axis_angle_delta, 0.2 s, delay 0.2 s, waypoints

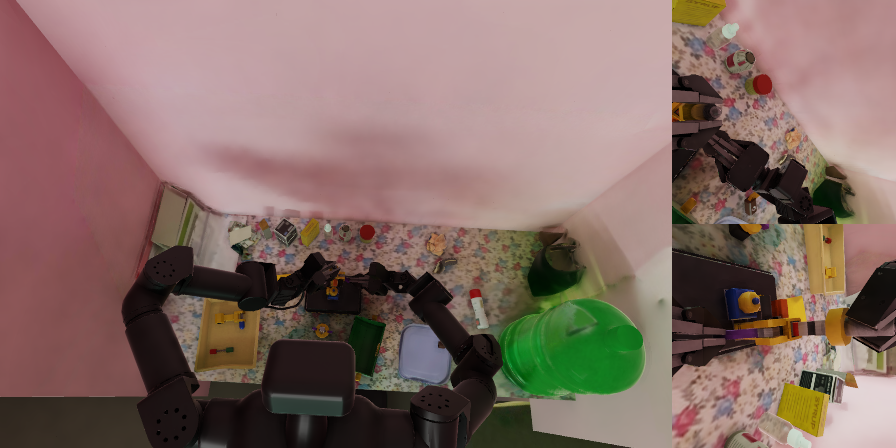R 435 -93 65, 14 81 -57, 99 -16 1, 5. L 434 -18 201, 52 -63 -57, -77 -64 0, 17. Camera 65 -43 1399, 40 2 -92, 6 -100 1

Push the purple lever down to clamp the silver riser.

right position: 0.0 0.6 -0.4; rotation: -0.21 0.66 0.72 0.1; gripper: 0.4
left position: 0.0 0.0 0.0; rotation: -0.21 0.48 0.85 0.7; gripper: 0.0
